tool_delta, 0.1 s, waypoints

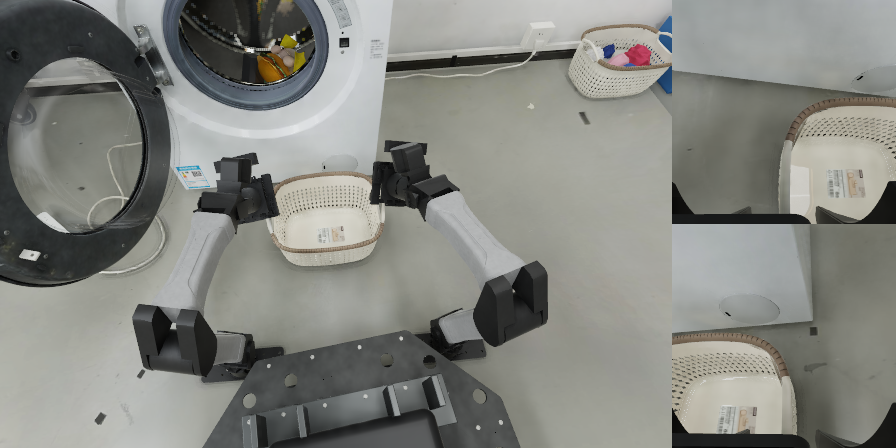R 104 770 531, -26 70 66, 96 25 11, 56. L -191 772 489, 9 77 64, 97 -20 11, 56. Camera 950, -2 86 51, 100 2 0

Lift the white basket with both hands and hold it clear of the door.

R465508533498498500501 L488502527501505501501
